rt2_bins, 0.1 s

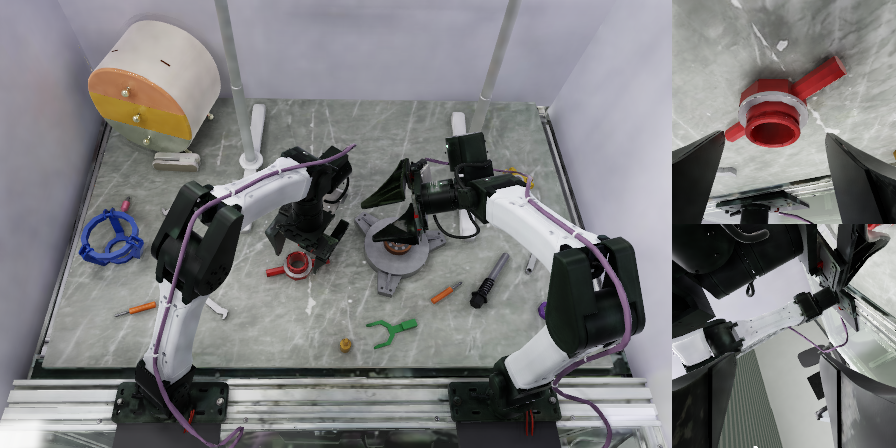R 276 -57 210, 3 94 -35, -39 -31 -87, 69. L 281 82 48, -3 1 -100, -50 -87 1, 85. Camera -175 42 954, 51 -4 -86, -1 -100 4

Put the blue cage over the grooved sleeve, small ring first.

0 128 128 128 128 128 128 57 127 139 130 127 127 124 129
